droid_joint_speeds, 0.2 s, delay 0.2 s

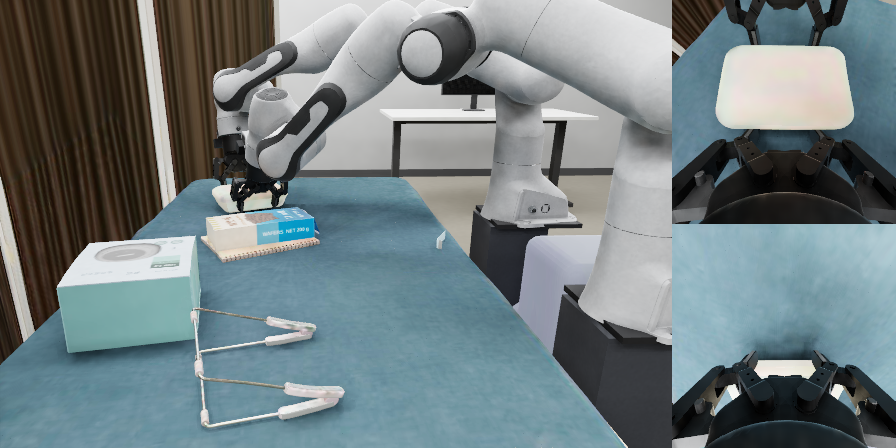R joints -4 63 -24 -61 34 108 -12, 703 -440 25, -10 22 -97, -90 -43 0, 85. L joints -33 65 -10 -66 -11 155 -7, 642 -308 16, 19 -43 -88, -90 -43 1, 81. Camera 467 909 360, -2 -95 -31, -100 2 0

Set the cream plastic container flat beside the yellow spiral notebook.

[0.02, -0.09, -0.02, -0.04, -0.02, -0.06, 0.01, 0.00, 0.00, -0.11, 0.00, -0.07, 0.00, -0.03, -0.02, 0.05]
